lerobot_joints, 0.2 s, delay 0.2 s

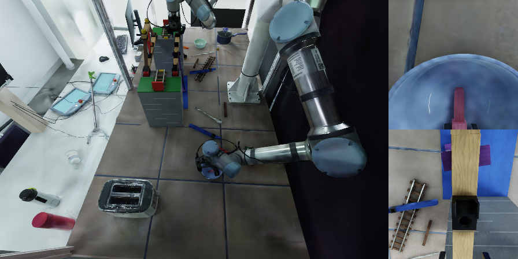R joints 49 -15 87 -145 107 -49, 560 -100 417, 2 -35 -94, 100 6 0, 44. L joints -53 -67 -93 -136 -135 -56, 256 725 29, -20 -6 -98, 21 -98 1, 27. Camera 384 1118 1019, 2 -57 -82, -100 -5 1
{"right_j1.pos": 48.9, "right_j2.pos": -14.9, "right_j3.pos": 86.5, "right_j4.pos": -144.8, "right_j5.pos": 107.2, "right_j6.pos": -48.8, "right_grip.pos": 50, "left_j1.pos": -52.7, "left_j2.pos": -67.1, "left_j3.pos": -92.5, "left_j4.pos": -136.0, "left_j5.pos": -134.9, "left_j6.pos": -56.0, "left_grip.pos": 30}

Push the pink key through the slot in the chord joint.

{"right_j1.pos": 48.9, "right_j2.pos": -14.9, "right_j3.pos": 86.5, "right_j4.pos": -144.8, "right_j5.pos": 107.2, "right_j6.pos": -48.8, "right_grip.pos": 50, "left_j1.pos": -52.7, "left_j2.pos": -67.1, "left_j3.pos": -92.5, "left_j4.pos": -136.1, "left_j5.pos": -134.9, "left_j6.pos": -56.0, "left_grip.pos": 0}
